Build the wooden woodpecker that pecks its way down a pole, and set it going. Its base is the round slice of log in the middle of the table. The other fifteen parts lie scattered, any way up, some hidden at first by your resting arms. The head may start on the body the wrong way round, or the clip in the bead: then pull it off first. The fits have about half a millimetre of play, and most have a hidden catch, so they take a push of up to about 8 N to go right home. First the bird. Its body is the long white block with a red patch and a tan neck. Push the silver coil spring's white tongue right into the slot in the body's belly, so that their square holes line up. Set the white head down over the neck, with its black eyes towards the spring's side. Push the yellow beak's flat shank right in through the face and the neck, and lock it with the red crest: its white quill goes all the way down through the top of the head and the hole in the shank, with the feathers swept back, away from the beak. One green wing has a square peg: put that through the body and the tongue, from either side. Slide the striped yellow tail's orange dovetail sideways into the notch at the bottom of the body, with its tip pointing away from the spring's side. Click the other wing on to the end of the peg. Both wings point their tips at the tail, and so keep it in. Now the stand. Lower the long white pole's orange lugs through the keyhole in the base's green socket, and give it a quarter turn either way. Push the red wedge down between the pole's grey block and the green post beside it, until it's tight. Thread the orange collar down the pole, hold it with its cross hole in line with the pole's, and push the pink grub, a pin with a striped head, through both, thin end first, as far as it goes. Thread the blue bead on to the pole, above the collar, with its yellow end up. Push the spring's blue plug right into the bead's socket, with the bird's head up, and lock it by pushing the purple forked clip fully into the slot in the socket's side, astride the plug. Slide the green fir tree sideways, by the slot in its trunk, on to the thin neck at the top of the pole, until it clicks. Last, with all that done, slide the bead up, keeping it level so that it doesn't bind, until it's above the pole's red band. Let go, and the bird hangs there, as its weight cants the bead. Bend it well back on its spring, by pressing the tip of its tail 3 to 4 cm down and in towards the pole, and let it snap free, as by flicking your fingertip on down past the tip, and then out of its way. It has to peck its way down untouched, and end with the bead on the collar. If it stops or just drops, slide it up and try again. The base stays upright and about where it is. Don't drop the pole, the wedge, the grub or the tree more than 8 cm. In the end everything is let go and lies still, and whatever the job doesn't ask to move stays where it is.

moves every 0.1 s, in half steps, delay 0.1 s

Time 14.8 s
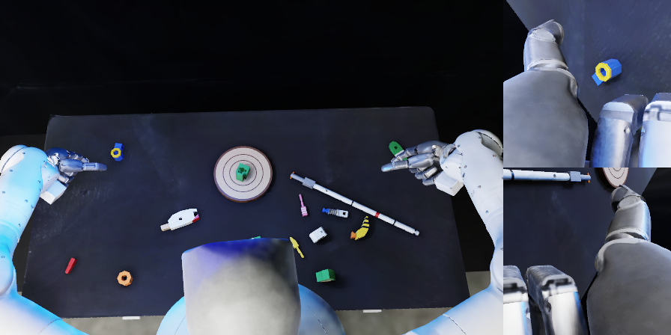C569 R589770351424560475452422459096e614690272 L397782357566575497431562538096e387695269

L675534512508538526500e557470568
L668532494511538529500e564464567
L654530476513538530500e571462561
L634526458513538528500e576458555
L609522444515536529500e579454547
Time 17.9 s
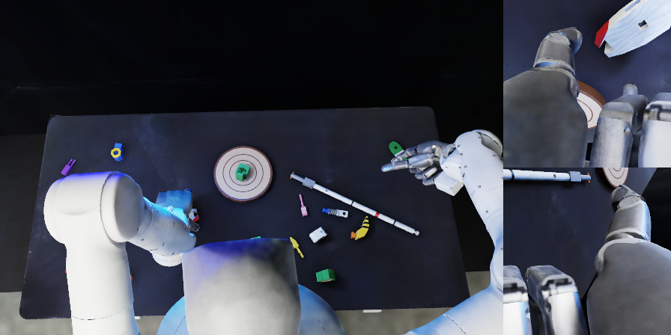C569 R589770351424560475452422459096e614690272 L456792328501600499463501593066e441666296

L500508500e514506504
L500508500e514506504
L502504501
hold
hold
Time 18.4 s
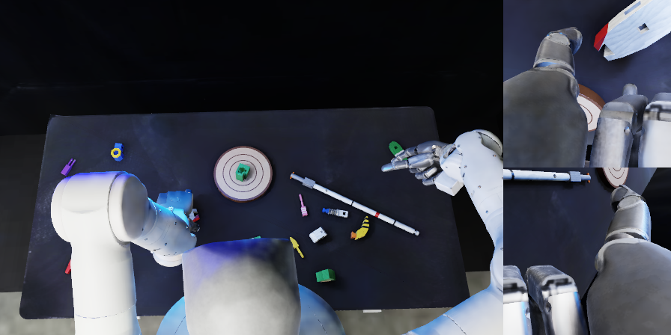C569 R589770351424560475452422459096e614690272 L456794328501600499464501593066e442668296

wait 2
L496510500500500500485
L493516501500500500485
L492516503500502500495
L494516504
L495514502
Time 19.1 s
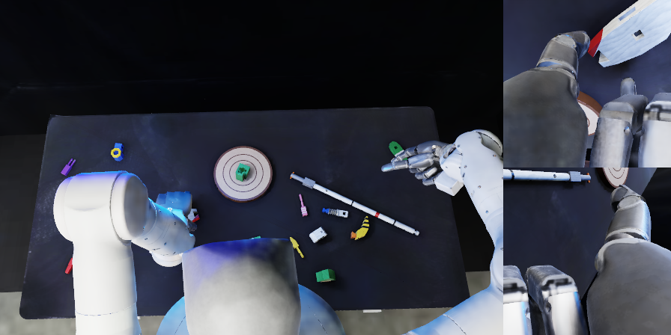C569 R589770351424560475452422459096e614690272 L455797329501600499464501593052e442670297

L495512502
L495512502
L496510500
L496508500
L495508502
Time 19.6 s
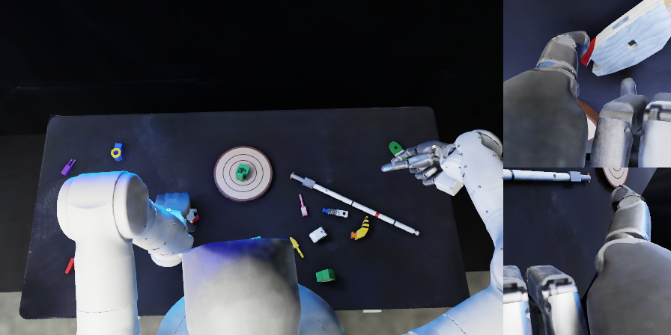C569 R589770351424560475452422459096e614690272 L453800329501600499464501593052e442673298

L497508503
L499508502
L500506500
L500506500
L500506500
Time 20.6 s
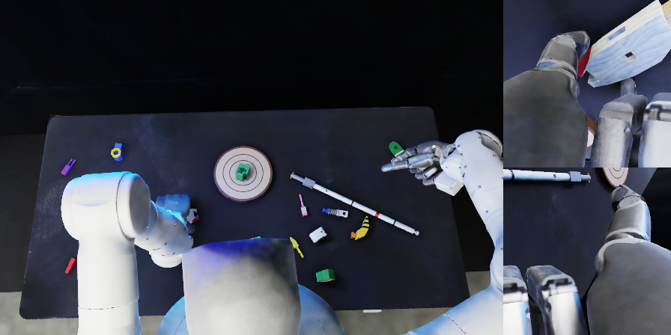C569 R589770351424560475452422459096e614690272 L453804329501600499464501593052e442677299

L498506499
L497504501499500502488
L499502502499500502488
hold
Le489502499
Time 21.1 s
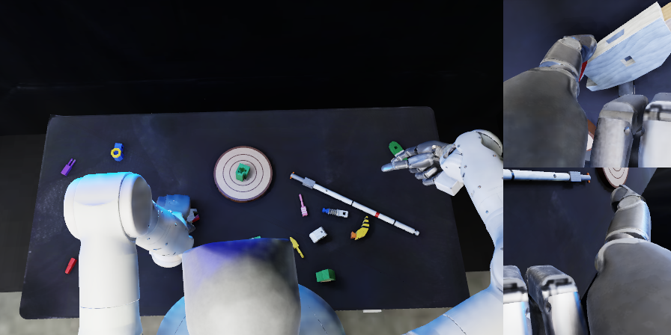C569 R589770351424560475452422459096e614690272 L453805329500600499464501593039e442678300

Le489502499
hold
hold
hold
hold
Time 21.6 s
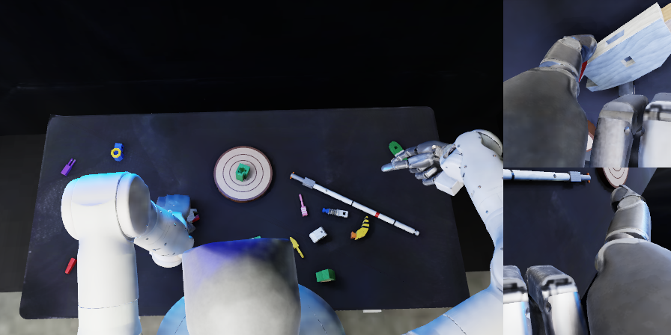C569 R589770351424560475452422459096e614690272 L453805329500600499464501593039e441678300

hold
L500500500500500500461
L500500500500500500461
L500500500500500500468
L500500500500500500468
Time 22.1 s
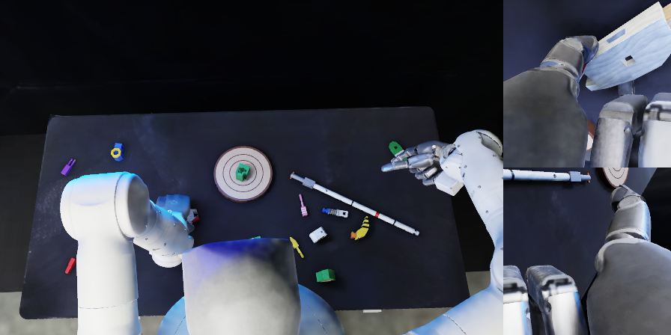C569 R589770351424560475452422459096e614690272 L453805329500600499464501593035e441678300

L500500500500500500468
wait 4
L500488500
L500476500
L500472500
L500472500
L500472500
L500484500
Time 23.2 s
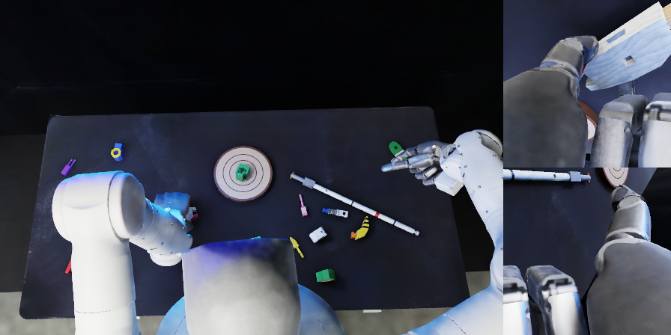C569 R589770351424560475452422459096e614690272 L453799329500600499464501593035e440673298

hold
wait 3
R498504499e500500500
R494514495502496492500e498498504
R488528492502488481500e494494508
R484538491503482475500e490492513
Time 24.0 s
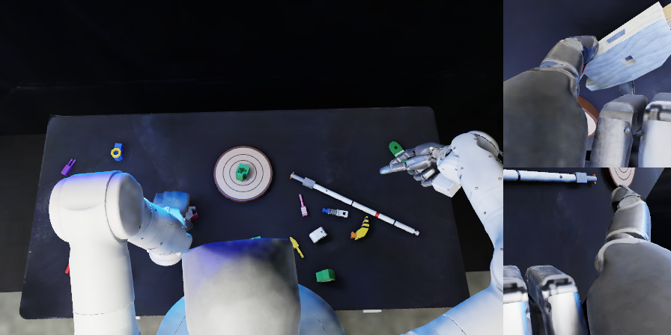C569 R588773350428563473450425458096e614689273 L453797329500600499464501593035e440671297

R482546487505478469500e488490517
R480550486510472465500e485486517
R478548486514464465500e482484520
R476544485517458464500e482482520
R471540487521452464500e479480521
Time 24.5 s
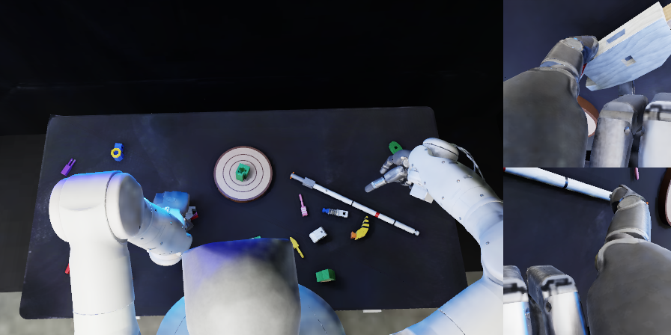C569 R583786346461585465443447437096e610686277 L453797329500600499464501593035e440671297

R463534485526448468500e477476522
R453526483528444473500e476474520
R444518479527438479500e476476520
R437512469524436487500e475474517
R431508459523438493500e475474517
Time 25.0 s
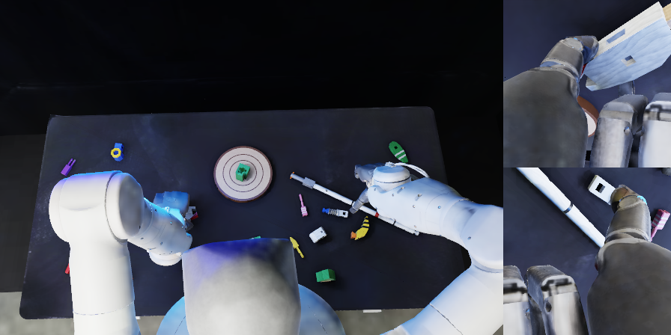C569 R571794341501598478477479405096e603680282 L453797329500600499464501593035e440671297

R425504448521438498500e475476515
R425500439516440503500e477476511
R430496433512446508500e478478510
R438494430507452510500e479480508
R447492434504458511500e481482507
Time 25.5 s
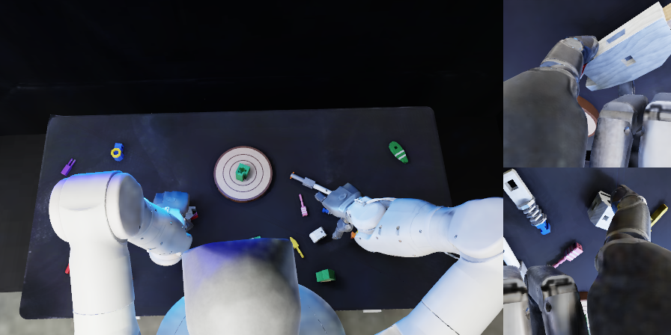C569 R552794325506600498532496405096e597674286 L453797329500600499464501593035e440671297

R457490441502468510500e485486504
R470492455501478507500e489490504
R483496475500486504500e495494502
R493498490e497498501
hold
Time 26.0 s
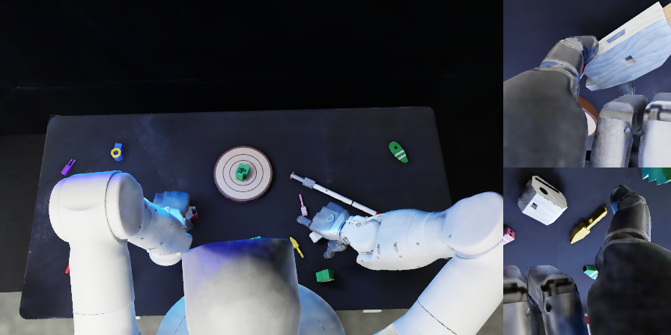C569 R544792313500600500553500415096e594670287 L453797329500600499464501593035e440671297

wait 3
L498502504500498500490e497502501
L496502509499490497490e493502501
L491502516497482497490e489502499
L490502522494474495490e485504500
L489504524490466493490e480506500
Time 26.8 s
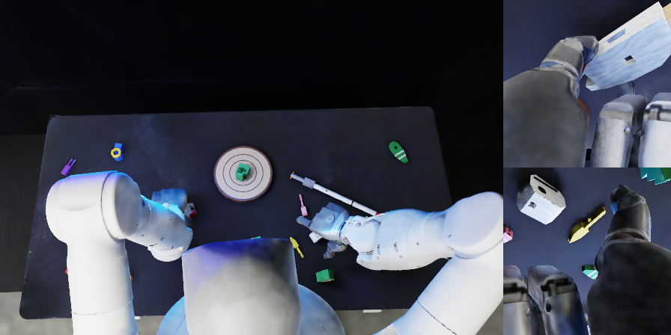C569 R544792313500600500553500415096e594670287 L451798332502600497455504589035e438672297

L490502526490462489490e476508500
L494500528488456483490e472508498
L502500529485452480490e470510497
L508496530483450475490e469512497
L514490531484450468490e467510496
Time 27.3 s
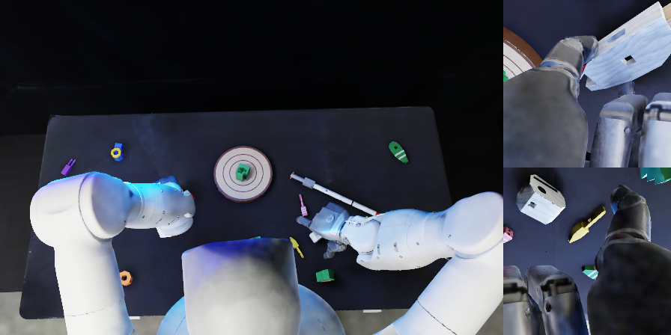C569 R544792313500600500553500415096e594670287 L451798339520597489425523562035e431674297

L523482537484450462490e468510494
L531474543484452458490e468510494
L536466547486456454490e468512492
L534458551489458453490e470512493
L531450556491462452490e473510492
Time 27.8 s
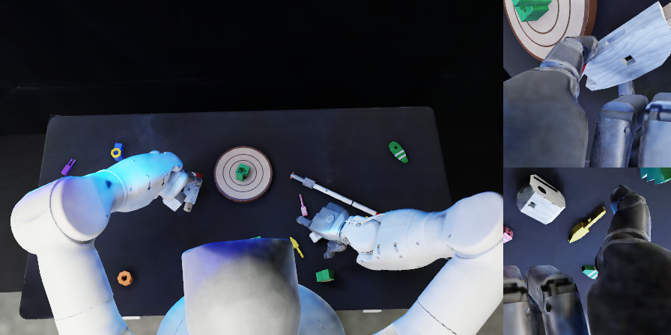C569 R544792313500600500553500415096e594670287 L459791351561579494423561520035e423676295

L527444556495466454490e473510492
L521442556498472457490e476508491
L514444551500476462490e481508493
L509452542501480470490e485506495
L505462533501488478490e489506495
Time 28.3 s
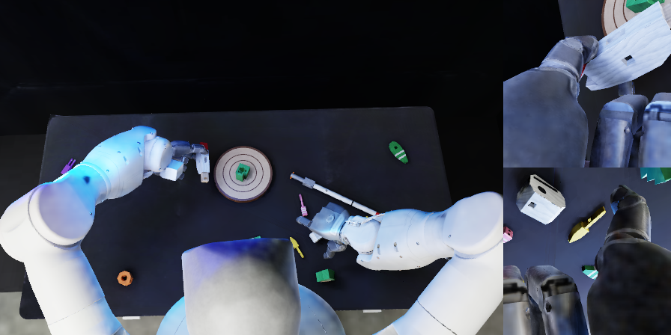C569 R544792313500600500553500415096e594670287 L465775366586548513451587499035e416679293

L501478518500494487490e495504497
L500494504e498500499
hold
hold
hold
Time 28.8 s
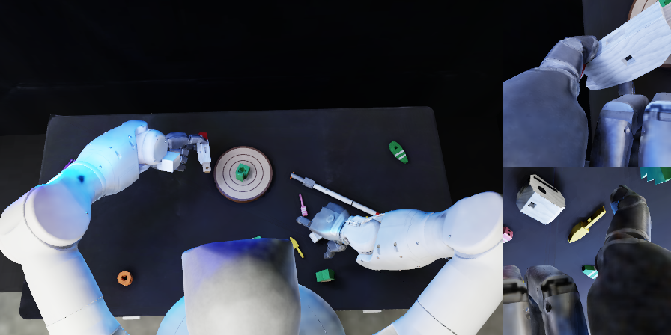C569 R544792313500600500553500415096e594671287 L466771369590541517459591497035e415679293

hold
R501510503500500500460
R501520507500500500460
R501520507500500500472
R501518507500500500486
R500512504
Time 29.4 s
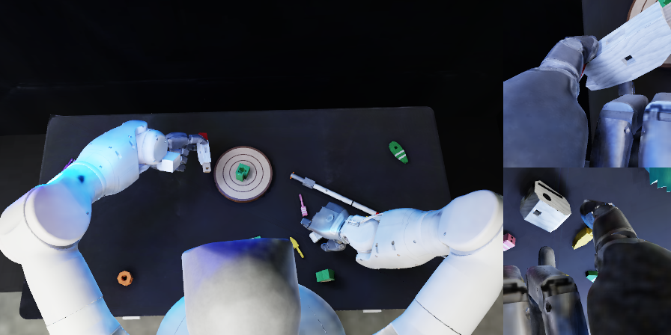C569 R544796314500600500553500415043e594673288 L466771369590541517459591497035e415679293

R498510504
R499512506
R500512504
R500510504
R500510504
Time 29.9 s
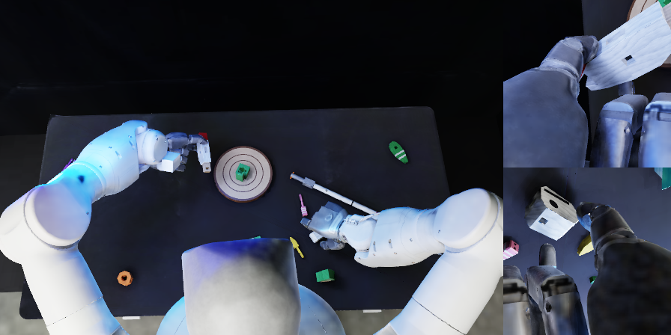C569 R544799315500600500553500415039e593676290 L466771369590541517459591497035e415679293

R501510503
R501508503
R499508502
R499504502
R499504502
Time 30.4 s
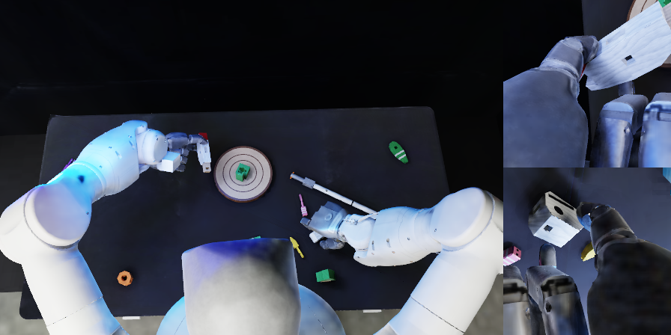C569 R544801316500600500553500415039e592678291 L466771369590541517459591497035e415679293

R500506500
R500508500
R501508503
R500508500
R500508500
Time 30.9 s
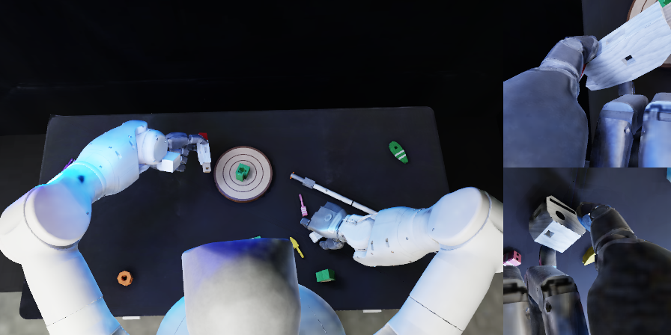C569 R544803316500600499553500415039e592679292 L465771369590541517459591497035e415679293

R499506502
R499504502
R500506500
R500506500
hold
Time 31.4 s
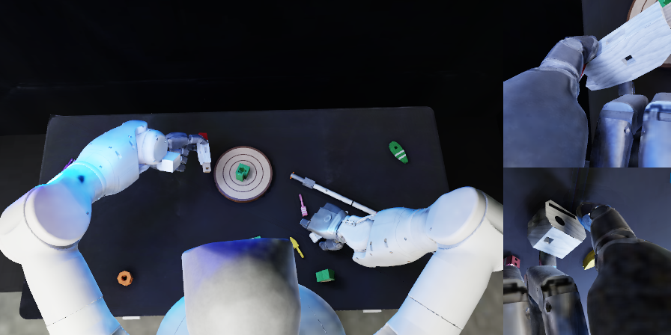C569 R544804316500600499553500415039e591681292 L465771369590541517459591497035e415679293

hold
hold
hold
R501500503498500499461
R502500501498500499461
R500500500500500500481
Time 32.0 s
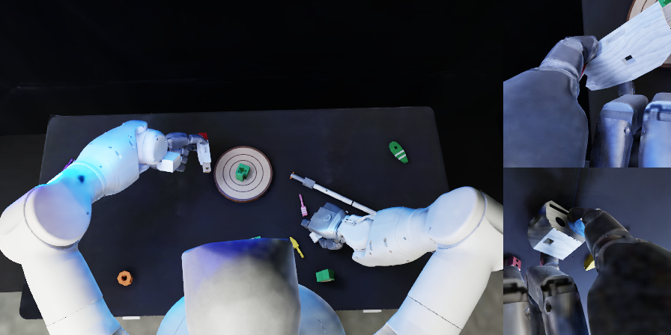C569 R544805316500600499553499415023e591681292 L465771369590541517459591497035e415679293

R500500500500500500481
R500500500500500500481
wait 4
R500488500
R500476500
R500474500
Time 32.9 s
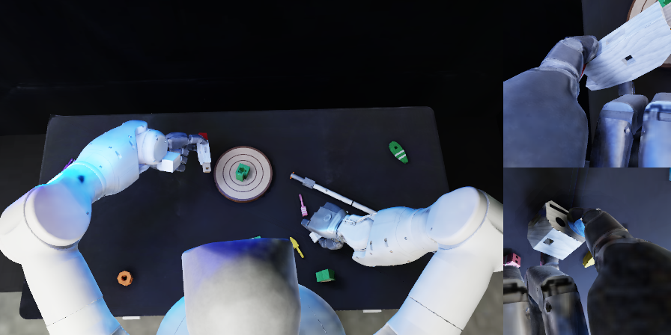C569 R544803316500600499553500415023e592680292 L465771369590541517459591497035e415679293

R500474500
R502472501
R502484501
hold
hold
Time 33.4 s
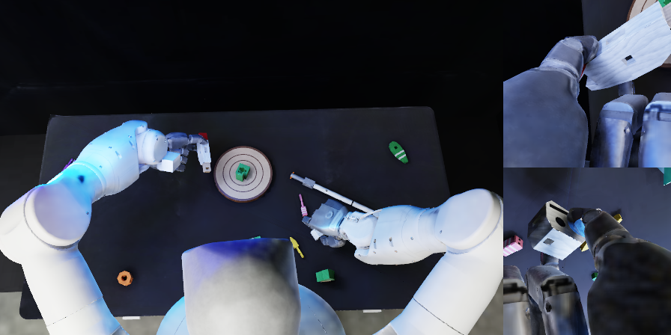C569 R544797316500600499553500415023e593674289 L465771369590541517459591497035e415679293

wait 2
R498488499497506503490
R498476499491512505490
R499472502491512505490
R499482502496506505490
R495490502490514507490
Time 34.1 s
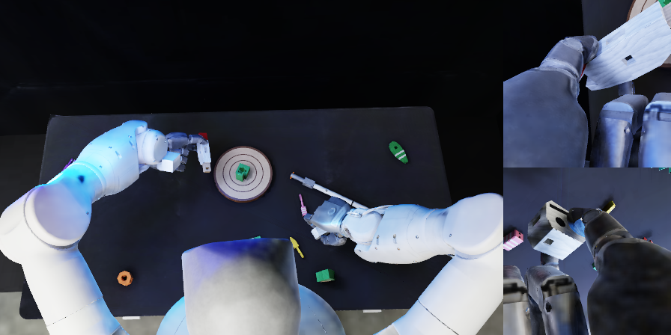C569 R544793316497600494547496412023e596672286 L465771369590541517459591497035e415679293

R492488503482524511490
R489486504478526514490
R487488505476526513490
R485490504477524511490
R482490505477524511490
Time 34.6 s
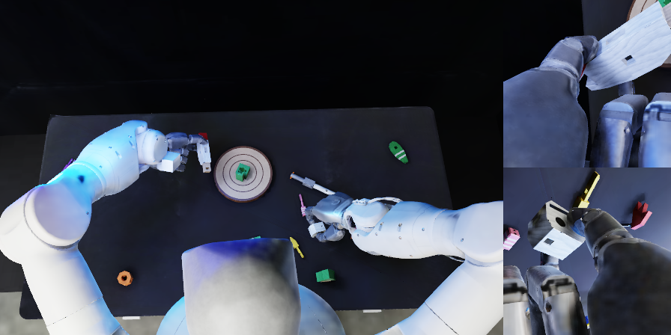C569 R541790317483596478528483405023e600674284 L465771369590541517459591497035e415679293

R480490504476524513490
R479490503474524512490
R478490505474522512490
R475490506474522512490
R475490506473522512490
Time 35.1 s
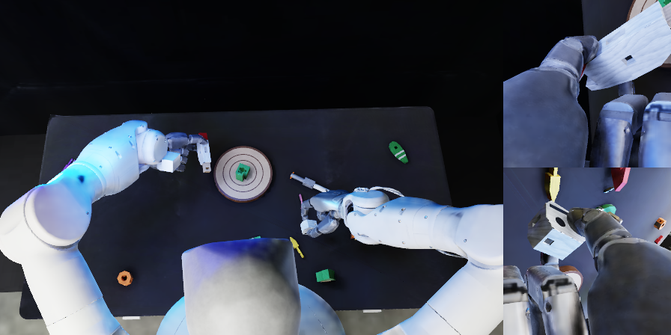C569 R535787318465585462510463408023e601677283 L465771369590541517459591497035e415679293

R475492506474520512490
R485496504486510507490
R486496502484510506490
R478492505475518511490
R483494503483512508490
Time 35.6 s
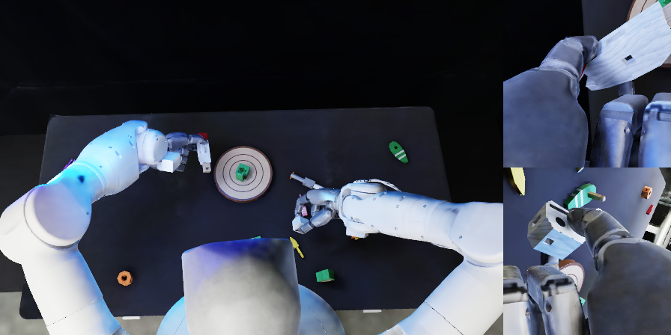C569 R529785319450572452500444417023e601680285 L465771369590541517459591497035e415679293

R483496503486510507490
R478494505478516510490
R485496504482512505490
R483498503482510505490
R475496506478514510490
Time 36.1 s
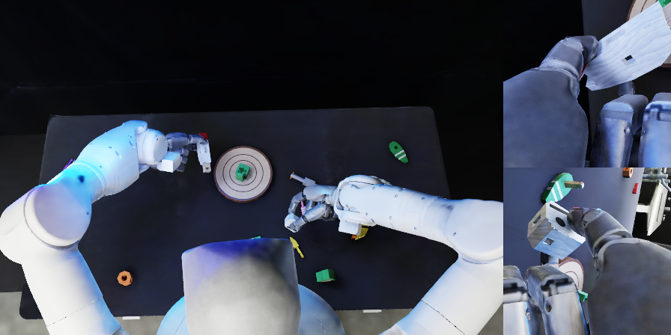C569 R524783320439559447495431428023e600683287 L465771369590541517459591497035e415679293

R483496503483510508490
R483496503481510507490
R477496507476514509490
R483498503483510508490
R483496503481510507490
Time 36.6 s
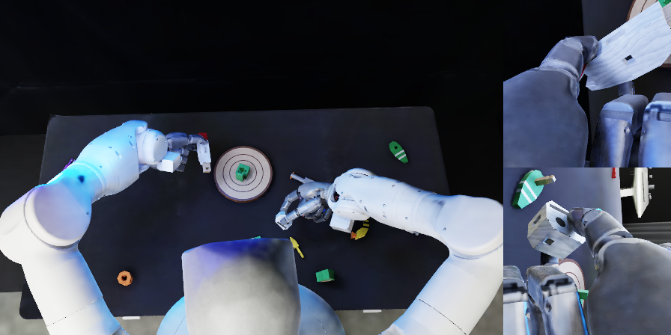C569 R519781322428543445494418443023e597687289 L465771369590541517459591497035e415679293

R475494506476514509490
R481498502481510507490
R483498503481510507490
R477496507476512509490
R481498502481508507490
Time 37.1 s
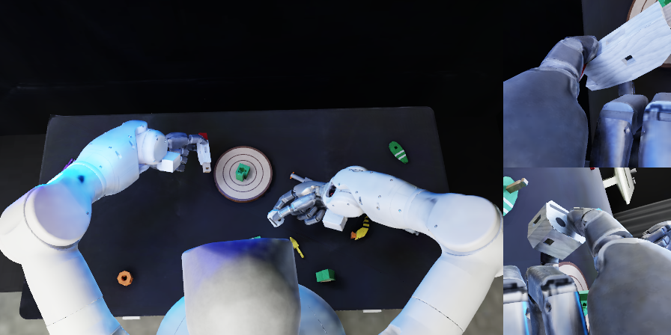C569 R513780324419526447496408461023e595690291 L465771369590541517459591497035e415679293

R481496502481510507490
R477494507475514511490
R483498503483508508490
R481498502481508507490
R475496506475512511490
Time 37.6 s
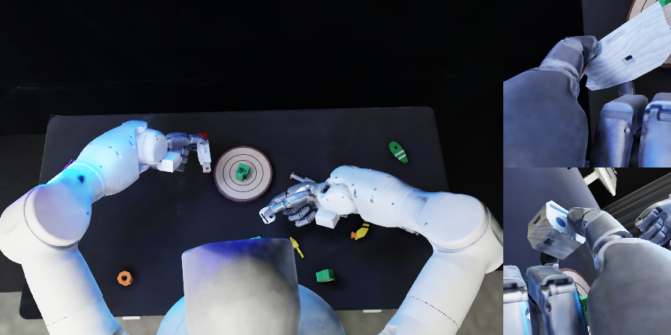C569 R508779325413510452501402479023e593695293 L465771369590541517459591497035e415679293

R483498503483508508490
R483498503481508507490
R476496504473512510490
R482498501481508509490
R483498503481508509490
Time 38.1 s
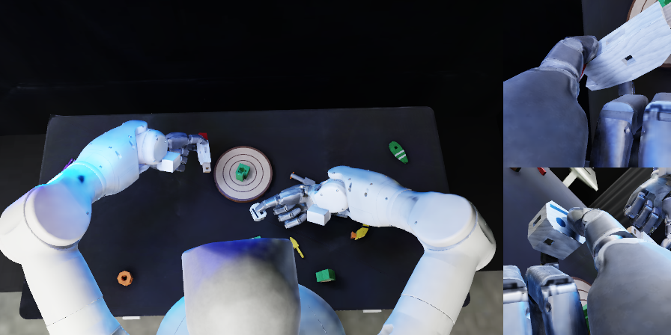C569 R503778326408493461508400499023e590700295 L465771369590541517459591497035e415679293

R477496507475512511490
R483498503483508508490
R483498503481508509490
R476496504473512512490
R484498501483508508490
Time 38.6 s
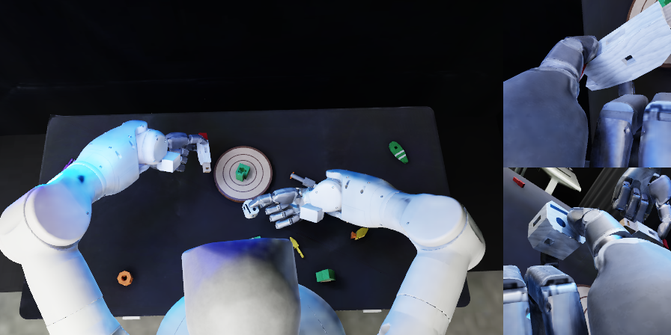C569 R498776328406477473519403518023e588704295 L465771369590541517459591497035e415679293

R483498503483508508490e483504508
R477496507473512512490e478510510
R484498501483506508490
R484500501483508508490
R477496507472514513490
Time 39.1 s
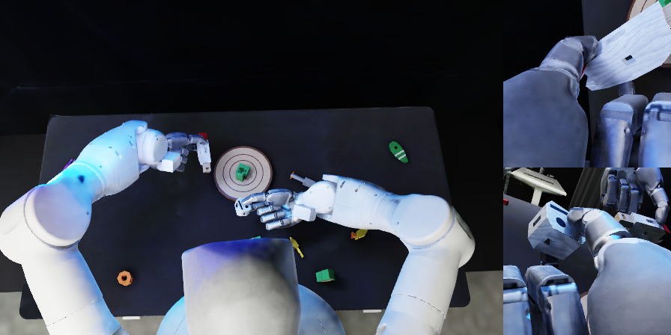C569 R493776330407465487529410533023e585708297 L465771369590541517459591497035e415679293

R475498506469514514490
R475498506469514514490e483518503
R476496504469512514490e483516503
R476496504471512515490
R477498507469514514490
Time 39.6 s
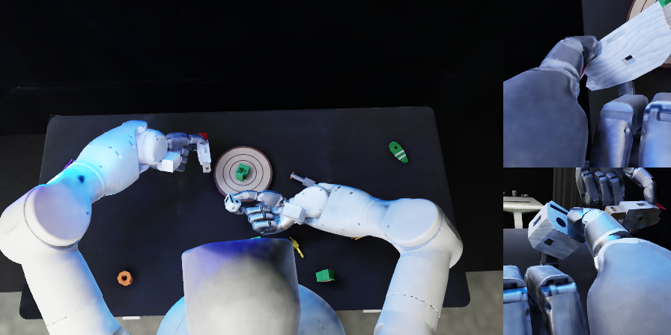C569 R487774332413452512547428552023e582713296 L465771369590541517459591497035e415679293

R478498505469514514490
R480498504471514515490
R480498504471514515490
R480498506469514514490
R480498506468514516490
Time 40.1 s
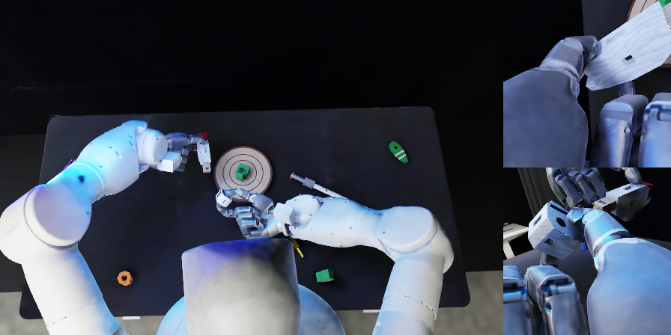C569 R481774334424447539564453561023e581720294 L465771369590541517459591497035e415679293

R480496504470514517490
R482496505471514515490
R484498506471514515490
R484500506471514515490e504536478
R485498504471516515490e505540476
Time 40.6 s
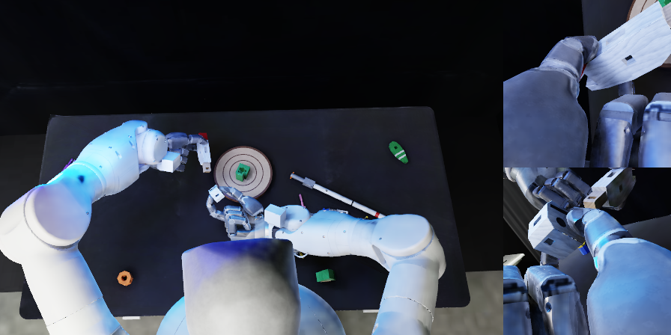C569 R476773336439451563578481560023e580727292 L465771369590541517459591497035e415679293

R489500506470516517490
R489500506470516517490
R487498505471516515490
R489498506473516516490
R491498505472516518490e498538471
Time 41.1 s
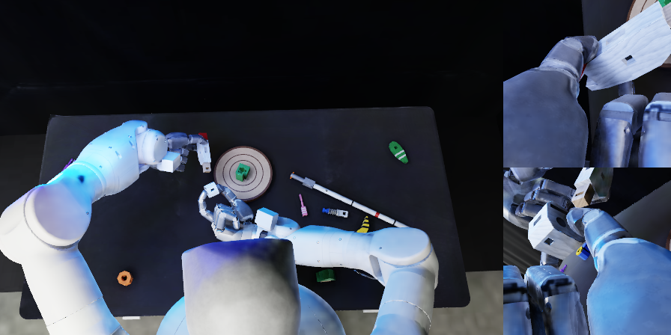C569 R473772338458464583587509548023e580735287 L465771369590541517459591497035e415679293

R493498506471516515490e500540467
R493502506471516515490
R495500506472516518490
R495498506473516516490
R497500507482510510490
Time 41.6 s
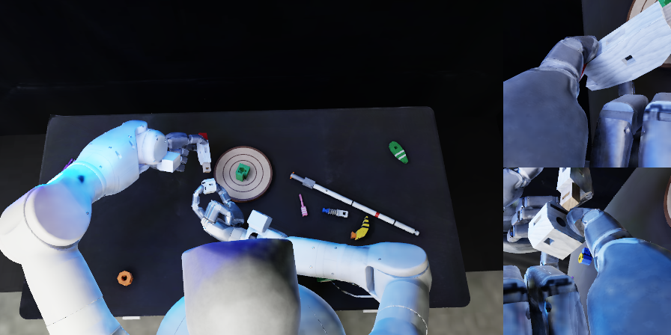C569 R472772340477484596590534528023e578743281 L465771369590541517459591497035e415679293

R497500505494504504490e497524477
R497498505e498524475
R497502505497502501490
R497500505
R497500505497502503490
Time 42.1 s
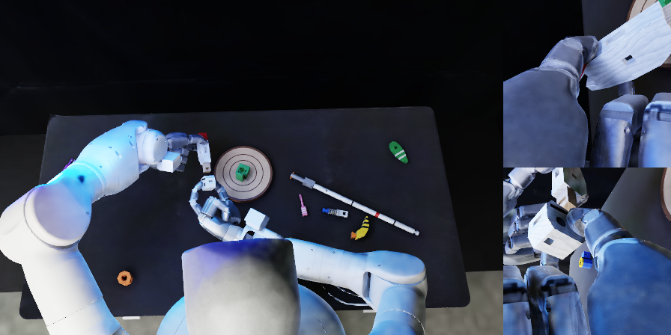C569 R471772342481489598590539522023e577747277 L465771369590541517459591497035e415679293

R498500508
R497498505497500501490e498512486
R497498505497500501490e497514483
R497502505497502503490
R497500505
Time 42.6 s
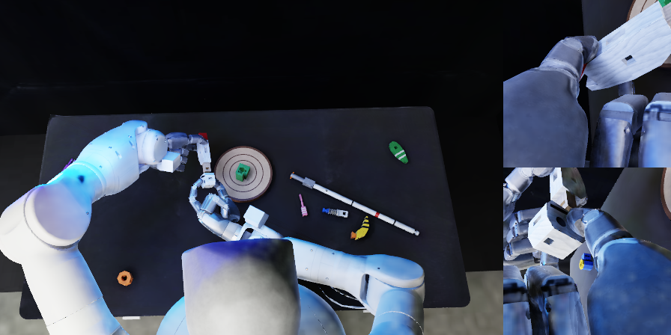C569 R471772344483491598589541520023e576749275 L465771369590541517459591497035e415679293

hold
hold
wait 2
R502500501
R504504502
R504506502
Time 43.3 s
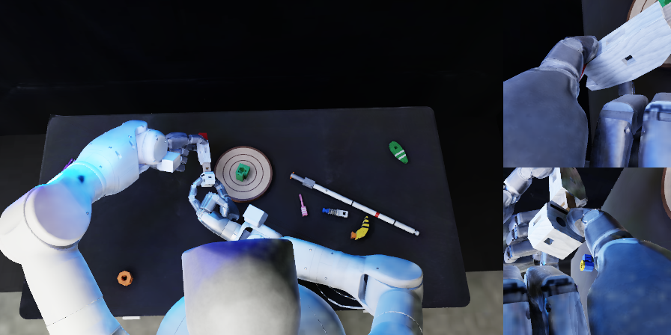C569 R471772344483491598589541519023e576749275 L465771369590541517459591497035e415679293

R502504501
R501502503
R499502506e497510488
R499500506e495512487
R499502502
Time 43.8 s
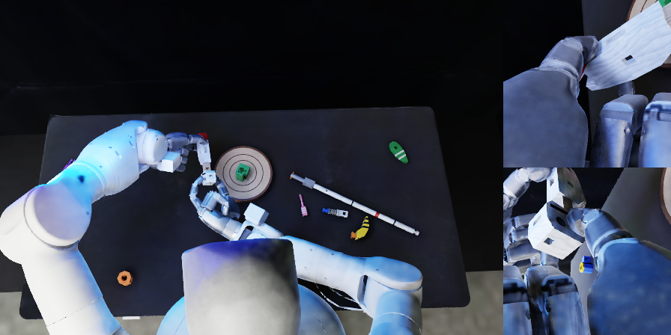C569 R471772346483491598589542519023e575750274 L465771369590541517459591497035e415679293

hold
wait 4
R499502502
R500502504
R499498506
R499498506
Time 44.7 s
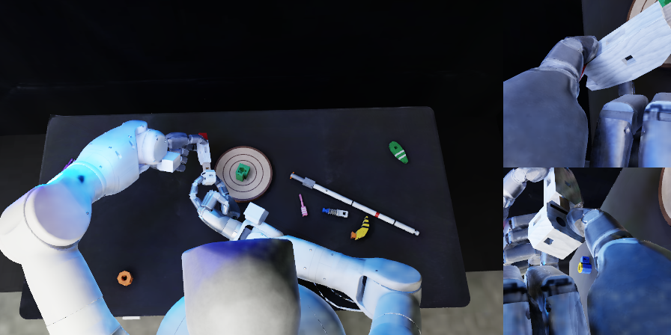C569 R471773346483492598589541519023e575751273 L465771369590541517459591497035e415679293

R499498506
R498498508e495508491
R497500505e496510489
hold
hold
